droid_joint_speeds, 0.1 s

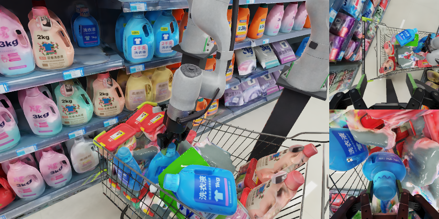R joints 32 60 -7 -106 9 171 133, 553 -61 826, 11 -5 -99, -92 38 -12, 53. L joints 5 -62 7 -160 1 125 9, 349 342 1405, 48 0 -88, 2 -100 2, 88. Camera 1058 193 1454, -68 -40 -61, -56 83 8

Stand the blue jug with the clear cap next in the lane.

[-0.02, -0.70, -0.01, -0.36, -0.01, -0.45, -0.08, 0.86, 0.00, 0.00, 0.00, 0.00, 0.00, 0.00, 0.00, 0.00]
